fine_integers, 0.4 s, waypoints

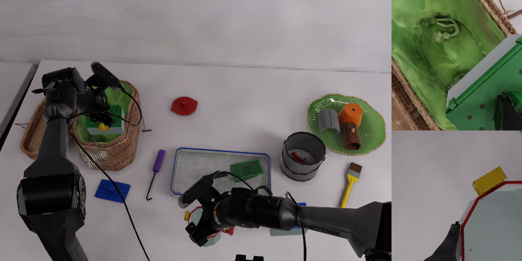R 179 56 107, 28 31 -91, 74 -67 0, 83. L 416 339 209, 42 -9 -90, -60 -77 -20, 18. Camera -217 56 957, 62 4 -78, 6 -100 0
17855,5580,10680,-26619,-11901,-5792,8282,41567,33902,20866,-28217,10327,-6748,1799

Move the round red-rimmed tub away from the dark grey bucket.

15737,7220,7858,-26469,-12001,-5862,4216,43540,36222,21913,-27405,11480,-7496,0
